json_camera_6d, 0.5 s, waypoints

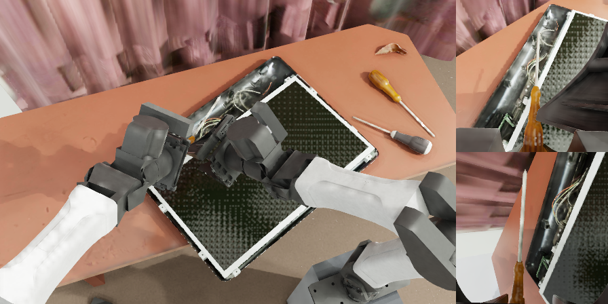R -66 16 935, -61 -25 76, 52 60 61, 55. L -112 35 923, 29 -24 93, 90 39 -19, 20. Camera 973, 0 -44 -90
{"right": {"position": [-0.066, 0.016, 0.935], "rotation": [0.605, -0.760, 0.237, 0.517, 0.601, 0.610], "gripper": 0.055}, "left": {"position": [-0.112, 0.035, 0.923], "rotation": [0.315, -0.890, -0.330, 0.902, 0.389, -0.186], "gripper": 0.020}}

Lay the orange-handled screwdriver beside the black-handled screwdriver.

{"right": {"position": [-0.080, 0.002, 0.942], "rotation": [0.623, -0.740, 0.253, 0.487, 0.620, 0.615], "gripper": 0.062}, "left": {"position": [-0.112, 0.034, 0.922], "rotation": [0.315, -0.889, -0.333, 0.902, 0.389, -0.186], "gripper": 0.000}}
